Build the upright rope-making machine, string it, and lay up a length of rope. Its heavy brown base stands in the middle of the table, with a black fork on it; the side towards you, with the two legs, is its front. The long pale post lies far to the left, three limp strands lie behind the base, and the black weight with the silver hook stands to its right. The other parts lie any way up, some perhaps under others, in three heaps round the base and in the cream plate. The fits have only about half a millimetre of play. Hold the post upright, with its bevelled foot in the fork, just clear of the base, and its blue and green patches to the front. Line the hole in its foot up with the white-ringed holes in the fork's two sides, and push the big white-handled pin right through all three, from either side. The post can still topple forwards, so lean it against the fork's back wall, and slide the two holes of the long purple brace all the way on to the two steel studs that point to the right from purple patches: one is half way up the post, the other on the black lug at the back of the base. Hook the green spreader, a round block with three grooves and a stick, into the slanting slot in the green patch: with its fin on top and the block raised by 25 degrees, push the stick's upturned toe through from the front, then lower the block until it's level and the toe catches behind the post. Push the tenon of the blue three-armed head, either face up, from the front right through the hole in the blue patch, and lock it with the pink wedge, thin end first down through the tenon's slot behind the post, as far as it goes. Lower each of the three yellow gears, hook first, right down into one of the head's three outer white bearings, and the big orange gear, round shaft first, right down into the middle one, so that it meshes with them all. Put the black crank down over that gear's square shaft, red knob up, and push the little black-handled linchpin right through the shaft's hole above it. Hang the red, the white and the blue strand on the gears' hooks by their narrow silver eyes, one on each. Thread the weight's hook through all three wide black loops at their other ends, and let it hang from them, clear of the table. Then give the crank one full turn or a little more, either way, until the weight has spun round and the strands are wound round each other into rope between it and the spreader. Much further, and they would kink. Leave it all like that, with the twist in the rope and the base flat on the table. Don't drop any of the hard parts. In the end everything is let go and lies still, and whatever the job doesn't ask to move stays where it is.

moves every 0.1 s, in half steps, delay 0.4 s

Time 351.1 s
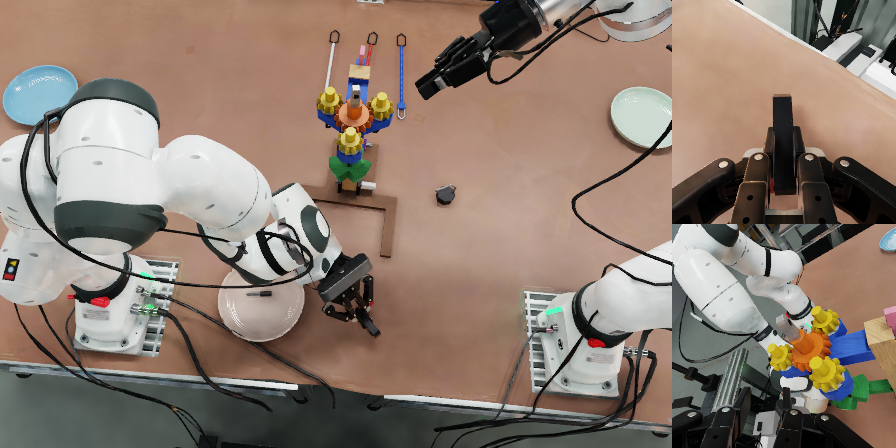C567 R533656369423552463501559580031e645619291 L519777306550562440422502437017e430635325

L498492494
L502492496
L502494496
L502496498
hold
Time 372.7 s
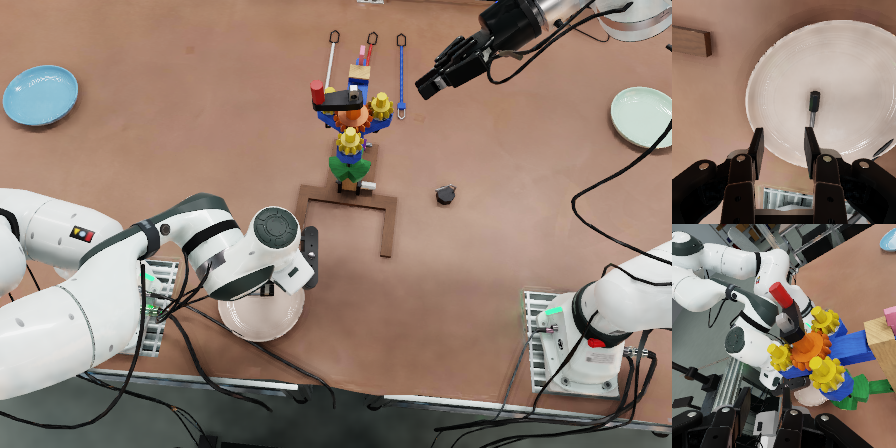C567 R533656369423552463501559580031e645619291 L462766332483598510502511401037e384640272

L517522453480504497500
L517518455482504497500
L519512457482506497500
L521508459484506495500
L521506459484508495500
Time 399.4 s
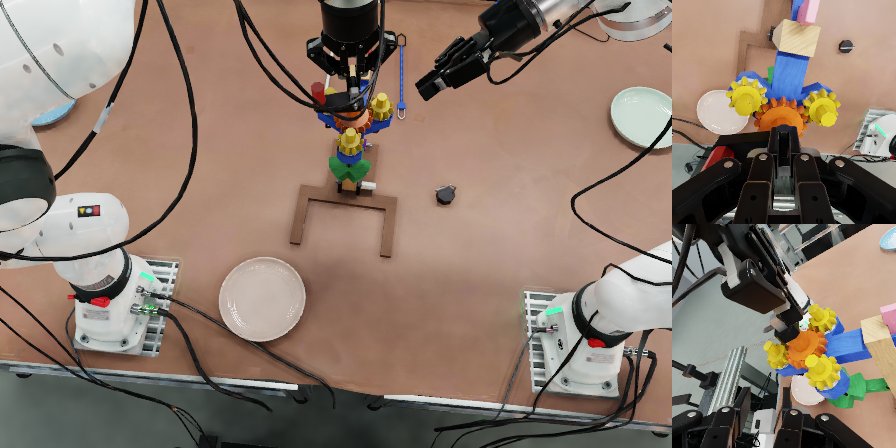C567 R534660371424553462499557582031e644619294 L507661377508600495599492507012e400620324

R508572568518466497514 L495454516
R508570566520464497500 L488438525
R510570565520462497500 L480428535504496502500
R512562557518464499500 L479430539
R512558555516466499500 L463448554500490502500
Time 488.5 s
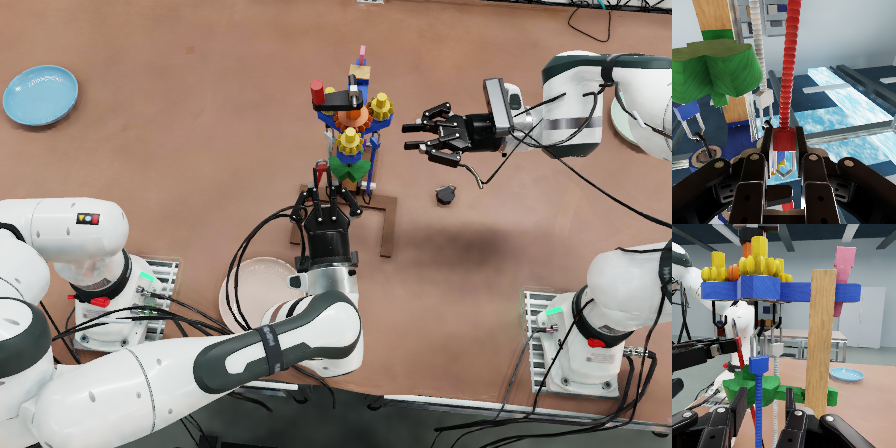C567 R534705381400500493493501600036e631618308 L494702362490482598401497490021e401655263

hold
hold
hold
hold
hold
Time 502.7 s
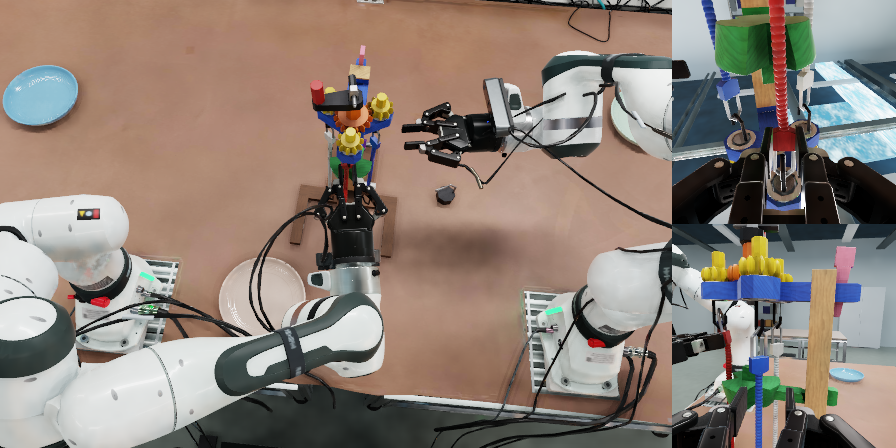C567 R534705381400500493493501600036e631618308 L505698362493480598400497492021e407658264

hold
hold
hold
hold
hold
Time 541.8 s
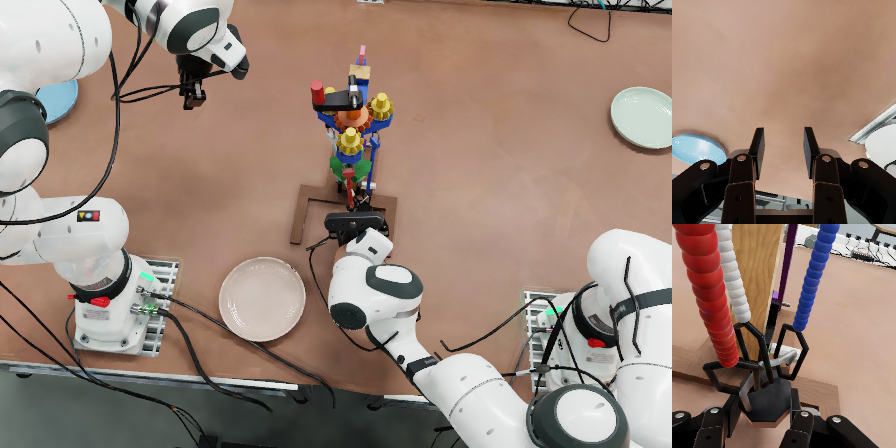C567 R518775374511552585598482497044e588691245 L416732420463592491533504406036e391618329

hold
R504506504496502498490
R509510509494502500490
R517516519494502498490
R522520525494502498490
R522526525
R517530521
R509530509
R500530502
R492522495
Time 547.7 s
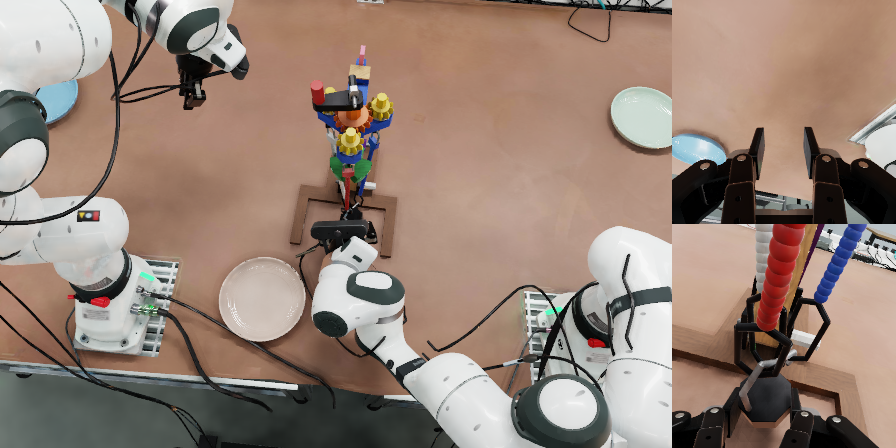C567 R512780372515550585597478496044e585694248 L416732420463592491533504406036e391618329

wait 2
R500500500500500500530 L509480485
R500500500500500500530 L516460473
R500500500500500500530 L525436458
R500500500500500500520 L533418452
R500500500500500500508 L537410448
L527430460
L525432460502506498506
L527432460500506498506
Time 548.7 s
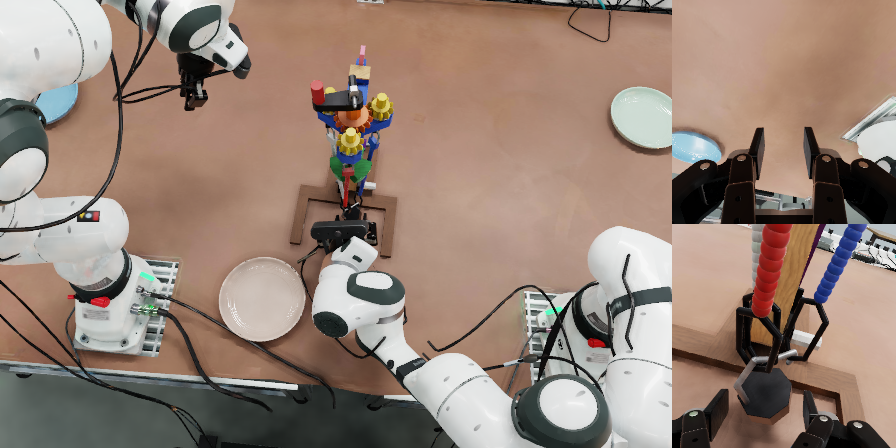C567 R512780372514550585597478497074e585694248 L419727416463592490535504406036e392618325

L531424456498504498506
L526436466498506498500
R499494492e500486502 L530432468498506498500
R497490484e504484498 L534430466498506496500
R496486476 L538422461498506496500
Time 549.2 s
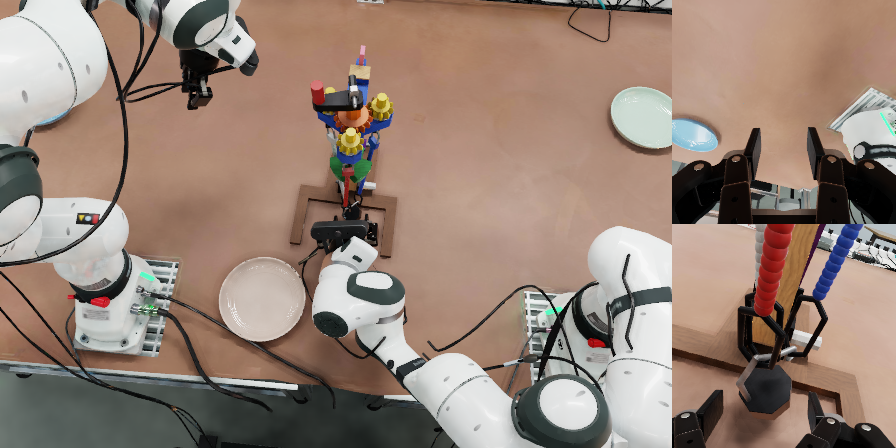C567 R512780372514550585597478497074e585693247 L425714408462592491535506406042e392619314

R499490478 L530436470498504496500
R501486478 L532434470500506496500
R503484478 L536432468500506494500
R503482478 L542424463497506492500
R503484482 L534436472498506494500
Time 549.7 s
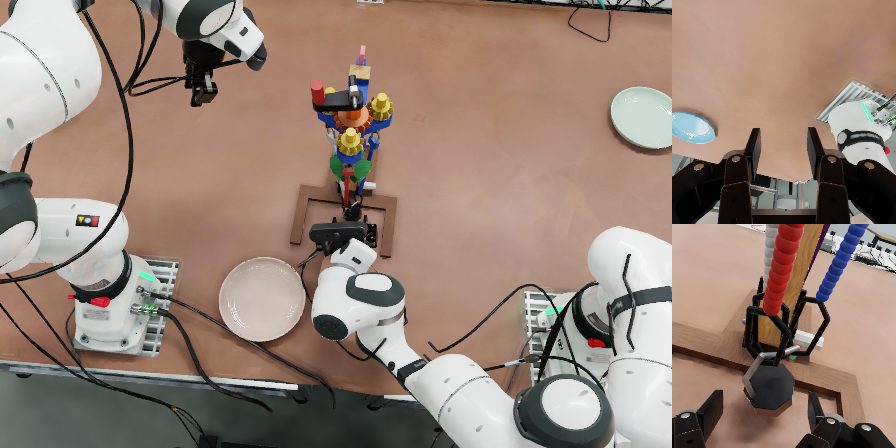C567 R511779370513550586597477498074e585692247 L430703402463592492534505406042e392620309

R503482480 L536432472499506492500
R503482478 L540432471499506492500
R502480474502506500500 L546424467499506490500
R503484478 L537438476499506492500
R500480472 L540436475499506490500
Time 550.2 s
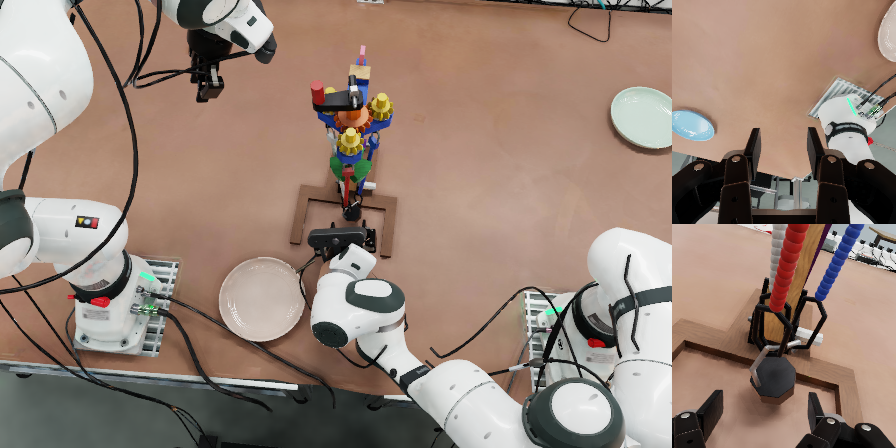C567 R510777366513550585597478499074e587690245 L437690396465593493532505405042e391621305

R498476466 L546436473499506490500
R495470458 L552428471499506488500
R496474464 L543440477499504490500
R496468462504502504500 L547440479499504490500
R495462460507500508500 L553440479499504488500
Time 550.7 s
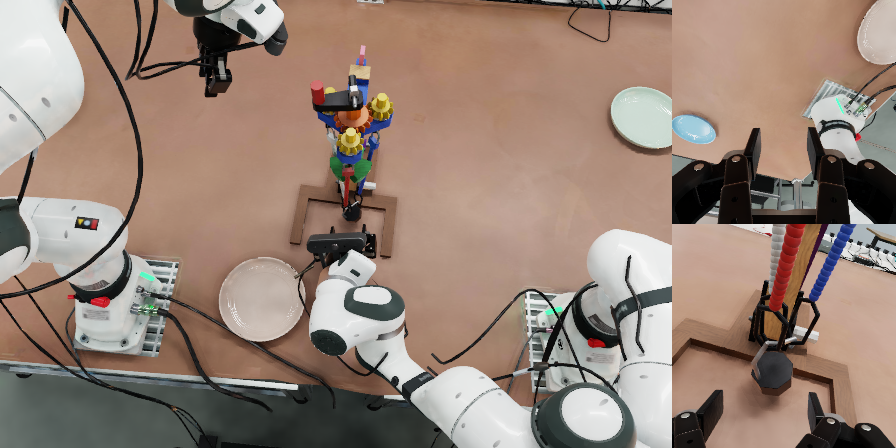C567 R510775362513550586597478498074e589689244 L444680391468595494529504404042e391621304

R497454458509498511500 L562434474499504488500
R502462466509498509500 L551446481497502490500
R503448458513496513500 L569436478497504488500
R503436452515494517500 L591428474495506484500
R501428450517492519500 L600428473493506482500
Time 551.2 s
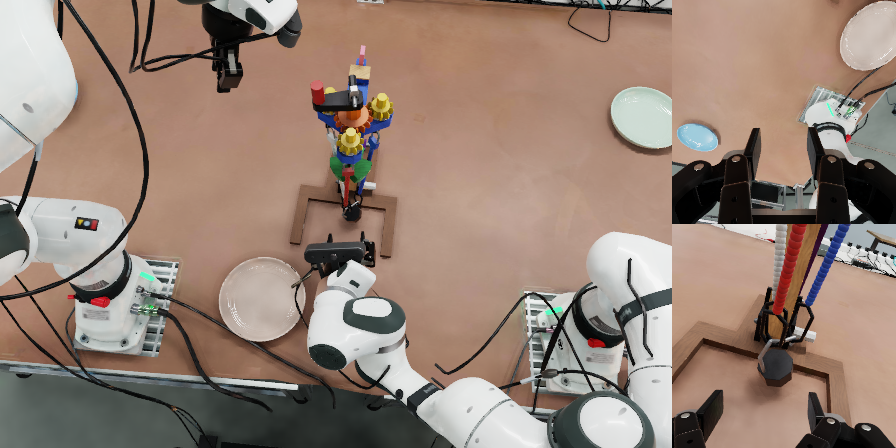C567 R508770356511549586598480499074e594687241 L452670385474596497525504403042e391621304

R499428452519490519500 L603432477493506484500
R499432458519490519500 L597440484491504485500
R498450476517494515500 L574458493491502489500
R493454484517494515500 L572464495489502489500
R489458491517494513500 L570468497489502491500e510486600
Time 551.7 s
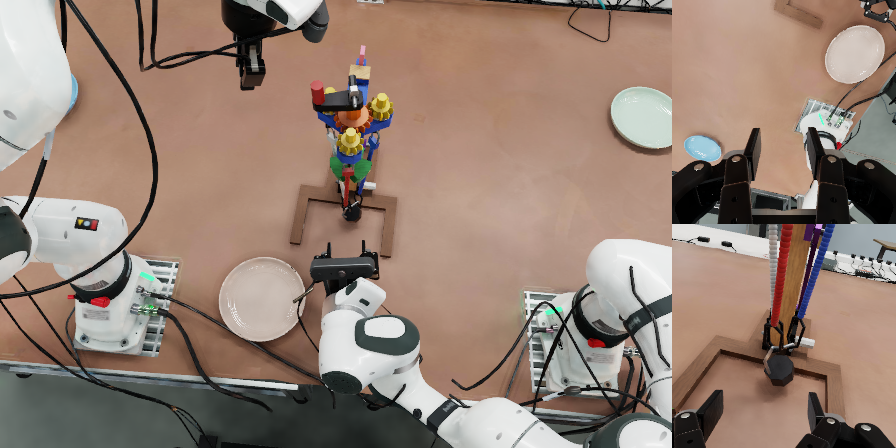C567 R508759345502544590599489503074e605686235 L467657377481598501520505402042e392621307

R486458493517494513500 L570468497491502491500
R486460493515494511500 L564470500493502492500
R488466495515494509500 L549476509496502496500
R488472499512496507500 L539480514
R488478503512498507500e506518496 L531484516
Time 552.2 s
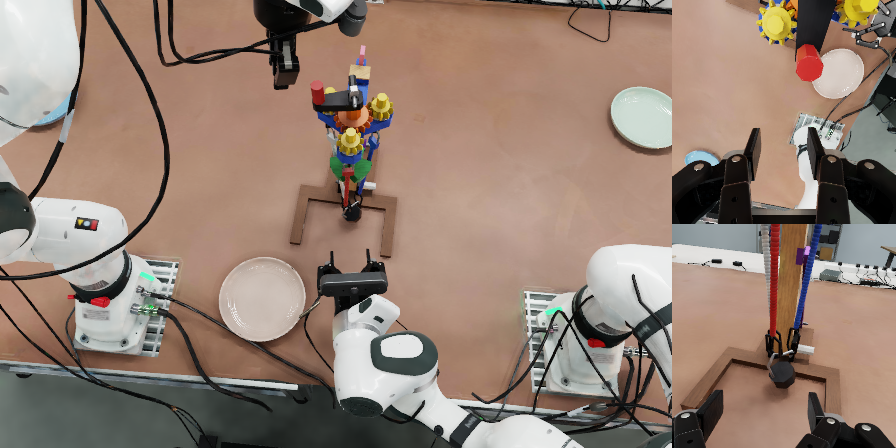C567 R509754340497541591600495506074e614686231 L479651373487599500518503402042e394619314

R488482507510498505500e500516498 L529486518496498498500
R488484507508498505500 L525488518
R488490505506498504500 L523490521
R490490505506500504500 L521492521
R490490503506500504500 L523492519498500498500
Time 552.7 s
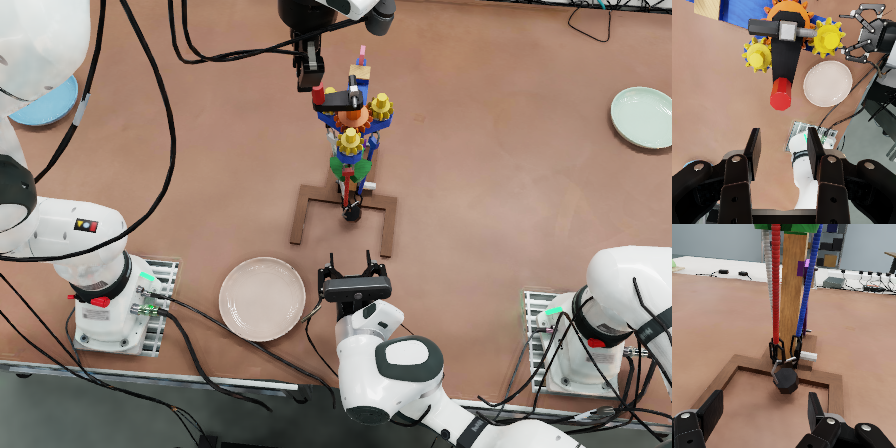C567 R509750338494537593600498508074e617687230 L488648369490599499516501401042e396619324

R490492503 L521492519
R492494503 L513494521
R492496501 L510496525
R494498498 L506498526
R496500496 L504498526
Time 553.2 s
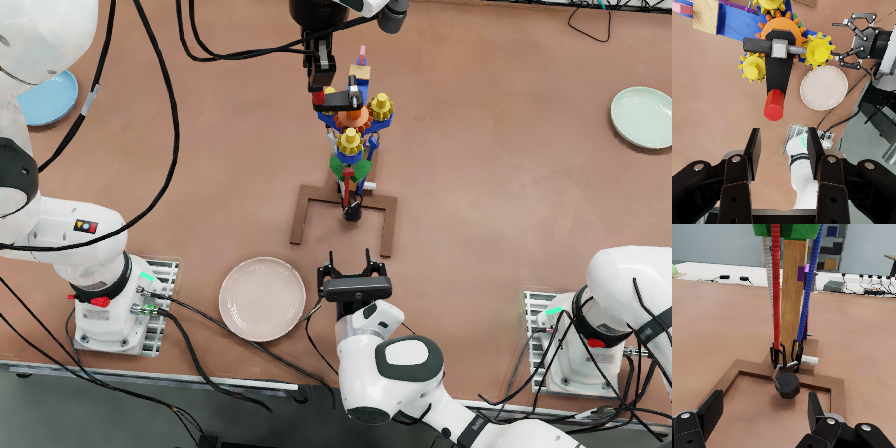C567 R509749339493536593600499508074e617687230 L491647368491600499516500401042e397619328

L504498524
L505500520
R504502500 L505502514
R504502500 L503502510
R504502500 L500502504
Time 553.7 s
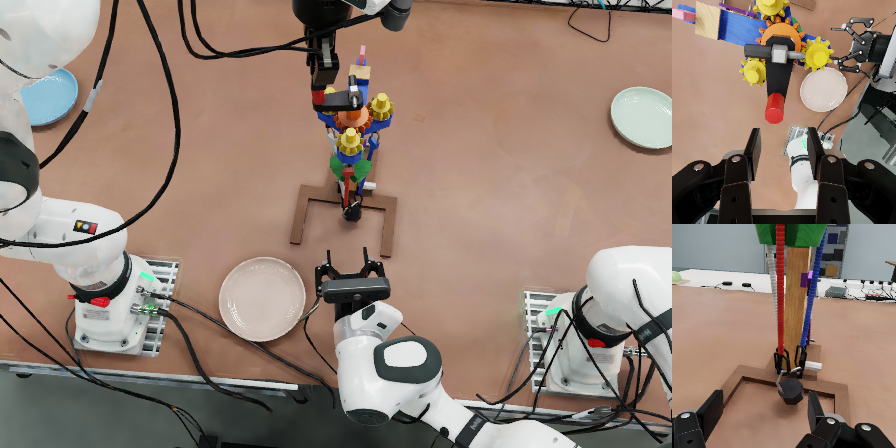C567 R507749339492533594600500508074e617689230 L492646369491600499516500401042e397619330

R504502500
R504504500 L496498498
R504504500 L496496496
R502504500 L496498498
L496498500
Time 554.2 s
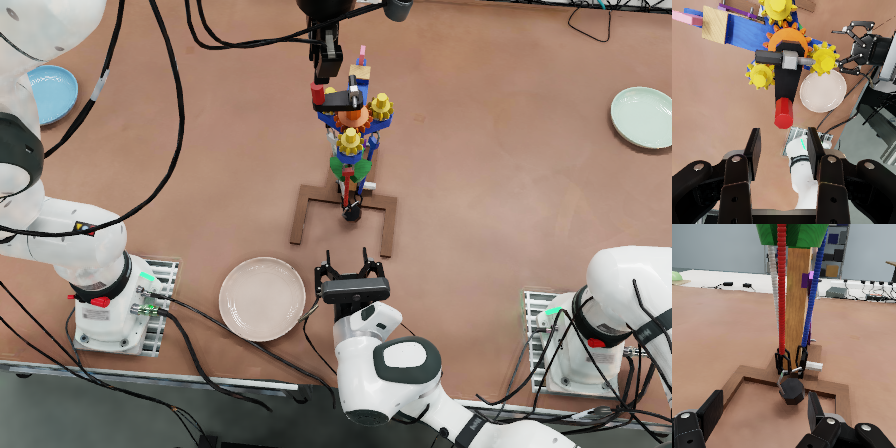C567 R507748339492533594600500508074e617690230 L493647372491600496517498401042e398619335

L494500502
L494500502
L494500502
L494500500
L496502500
L496504500
L498504502
L498506502
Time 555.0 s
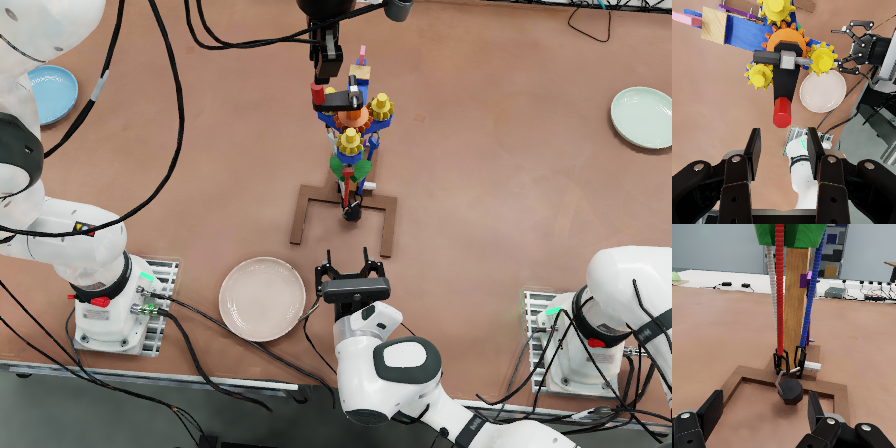C567 R507748339493533594600500508074e617690230 L493646371492600497516499401042e398619334

L500504502
L500504502
hold
hold
hold
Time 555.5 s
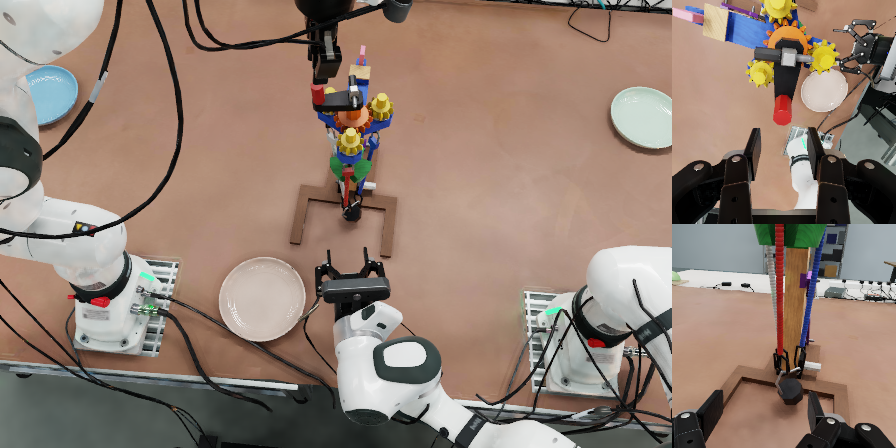C567 R507748339493533594600500508074e617689230 L493646371491600498517500401042e398619334

L504498498
L504498498
L504500500
L504500500
hold
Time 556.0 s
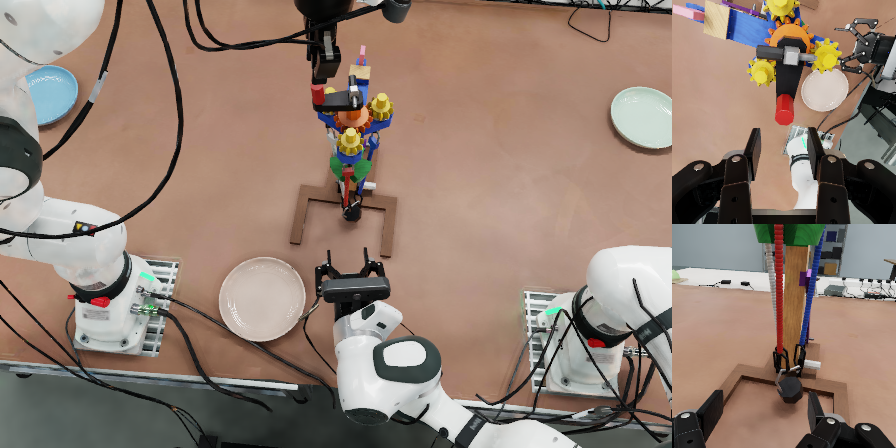C567 R508749339493534594600500508074e616689230 L492646371491600498517500402042e398619334

hold
hold
L502500496
L502500496
hold
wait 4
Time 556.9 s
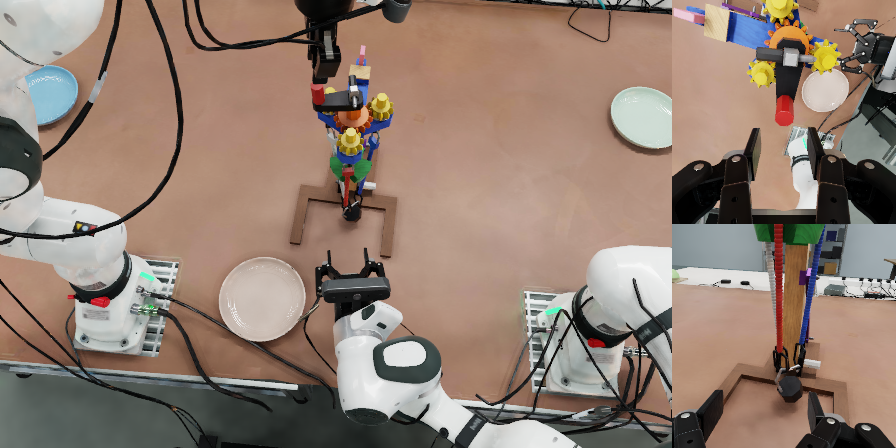C567 R508749339493534594600500508074e616689230 L493646371491600498516500401042e398619333

L502520498
L502536498
L500538498
L496540500
L492534501
L492528501
L492524501
L492520501
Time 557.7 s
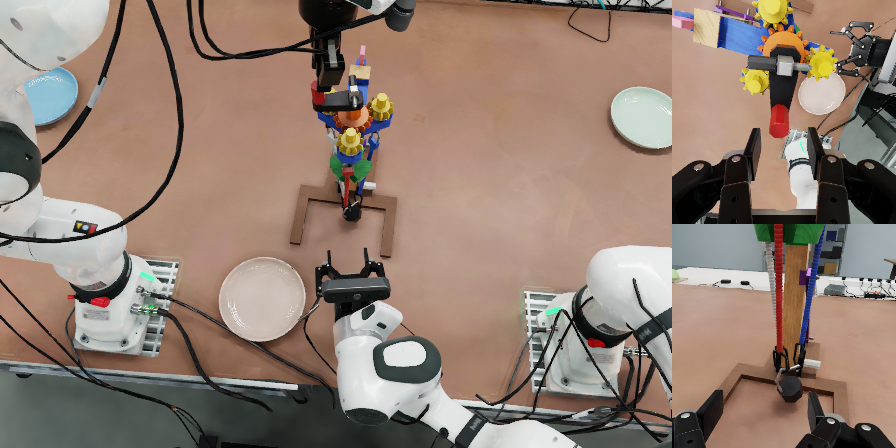C567 R508749339493534594600500508074e616689230 L494651370492600496517498401042e397619331

L494518500
L494518500
L494516500
L494512500
L494504500
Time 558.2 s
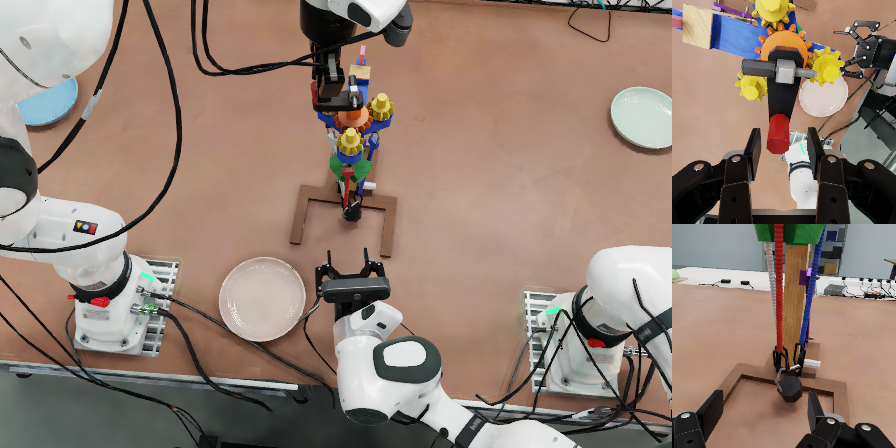C567 R508749339493534594600500508074e616689230 L494656370491600497517498401042e396619327

L494500500
L496496498
L496496498
L496496498
L498496498
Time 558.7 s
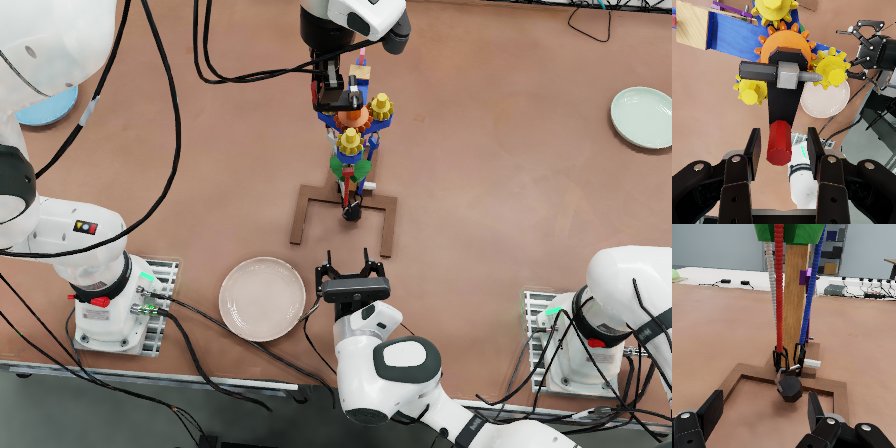C567 R508749339493534594600500508074e616689230 L494659371491600497517499402042e396619325

hold
hold
hold
hold
hold
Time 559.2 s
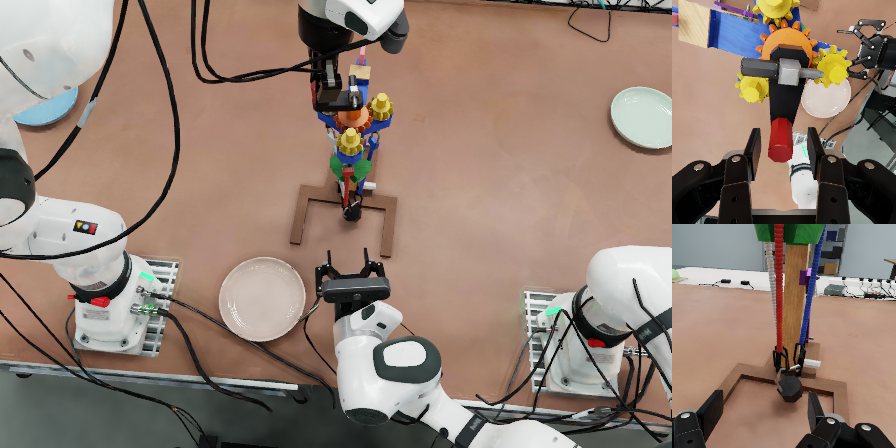C567 R508749339493534594600500508074e616689230 L493659371491600498517499401042e396619324

hold
L502500500500500502460
L502500500500500502460
L502500500500500502460
L500500502500500502478
L500500502500500502480
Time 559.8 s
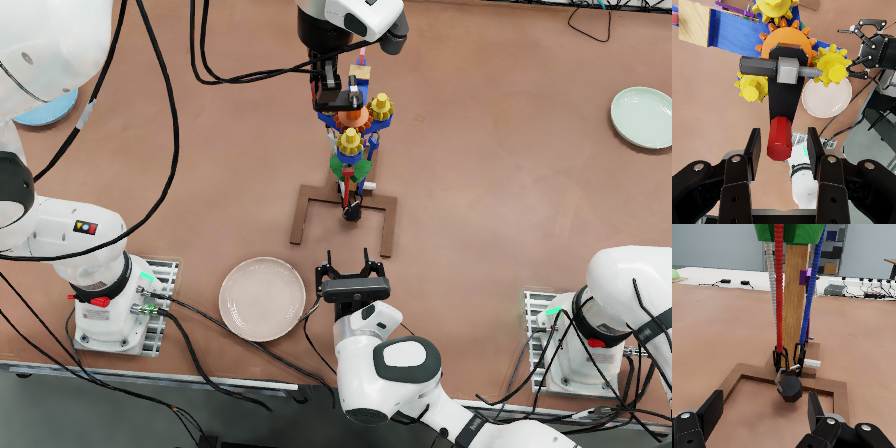C567 R508749339493534594600500508074e616689230 L493659370491600498517500401041e396619324

L500500502500500502480
L500500502500500502480
hold
hold
hold
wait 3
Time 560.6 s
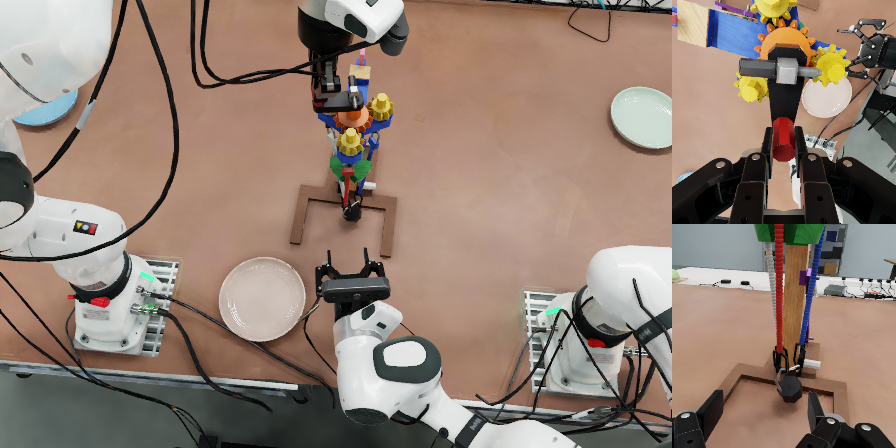C567 R508749339493534594600500508074e616689230 L493659370491600498516500401020e396619324

hold
hold
hold
hold
hold
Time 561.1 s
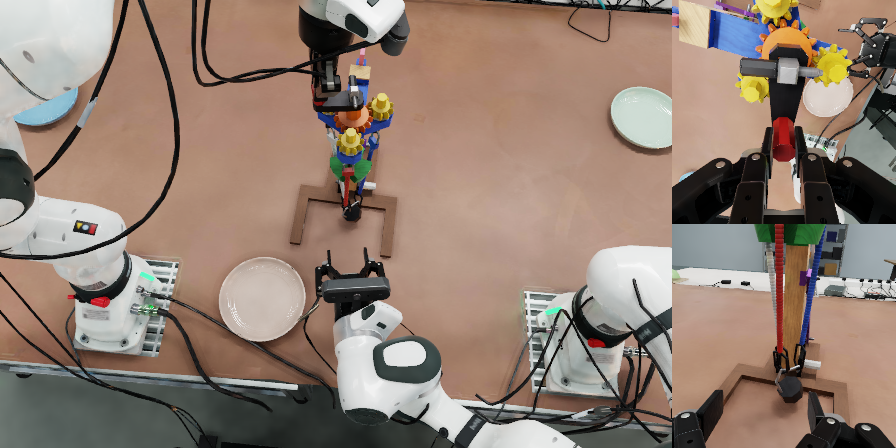C567 R508749339493534594600500508074e616689230 L493659371491600499516500401020e396619325

hold
hold
hold
L500500496
L501500490
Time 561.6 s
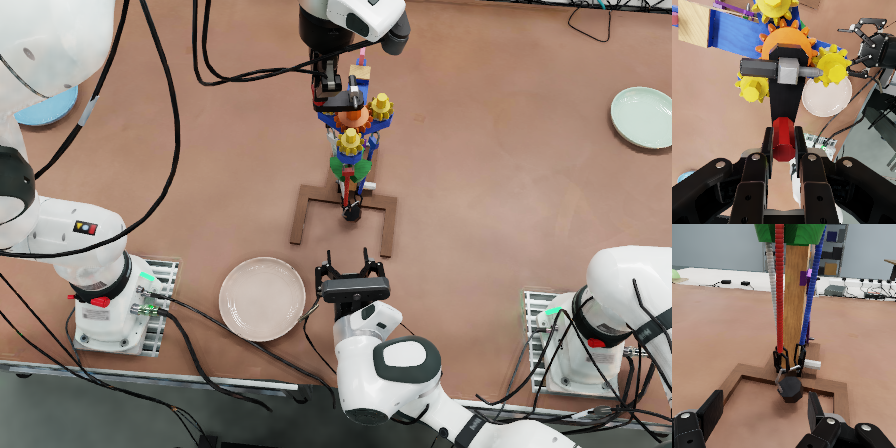C567 R508749339493534594600500508074e616689230 L493659370490600498516500401020e396619325

L505500482
L506500474
L512500467
L518500461
L523500460
L530500462
L536500468
L542498471
